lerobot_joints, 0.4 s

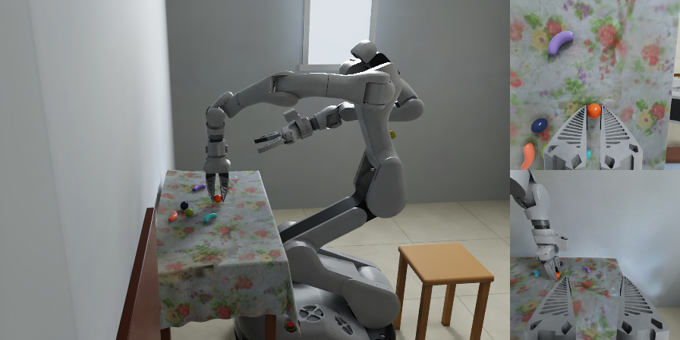R joints -143 4 9 -166 4 -23 7, 358 -258 172, 93 0 -36, 1 -100 1, 119. L joints -25 -10 125 -51 -56 47 -55, 541 -50 26, 0 0 -100, -100 0 0, 32. Camera 573 1787 811, -9 -93 -34, -100 10 0
{"right_j1.pos": -142.9, "right_j2.pos": 3.7, "right_j3.pos": 9.0, "right_j4.pos": -165.6, "right_j5.pos": 4.5, "right_j6.pos": -23.5, "right_j7.pos": 6.6, "right_grip.pos": 99, "left_j1.pos": -25.5, "left_j2.pos": -9.9, "left_j3.pos": 125.0, "left_j4.pos": -50.9, "left_j5.pos": -56.1, "left_j6.pos": 47.3, "left_j7.pos": -54.7, "left_grip.pos": 26}

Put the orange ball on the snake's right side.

{"right_j1.pos": -142.9, "right_j2.pos": 3.7, "right_j3.pos": 9.0, "right_j4.pos": -165.6, "right_j5.pos": 4.5, "right_j6.pos": -23.5, "right_j7.pos": 6.6, "right_grip.pos": 99, "left_j1.pos": -24.5, "left_j2.pos": -10.2, "left_j3.pos": 125.1, "left_j4.pos": -50.0, "left_j5.pos": -55.7, "left_j6.pos": 46.9, "left_j7.pos": -54.4, "left_grip.pos": 25}
